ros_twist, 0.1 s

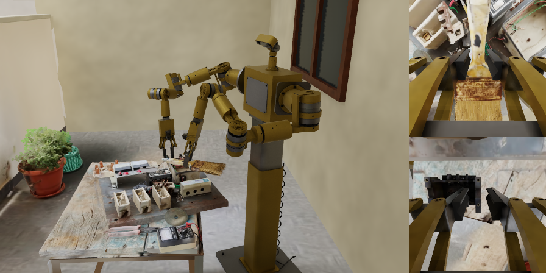R 470 -235 32, 1 14 -99, 100 0 1, 31. L 473 148 159, 19 -15 -97, -61 -79 0, 28. Camera 937 1677 876, -32 -88 -34, -94 34 0

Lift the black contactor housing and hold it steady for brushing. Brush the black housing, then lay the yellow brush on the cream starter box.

right_twist: {linear: {x: -0.004, y: -0.007, z: 0.033}, angular: {x: 0.00, y: 0.00, z: 0.00}}
right_gripper: {position: 0.032}
left_twist: {linear: {x: 0.000, y: 0.000, z: 0.000}, angular: {x: 0.00, y: 0.00, z: 0.00}}
left_gripper: {position: 0.000}
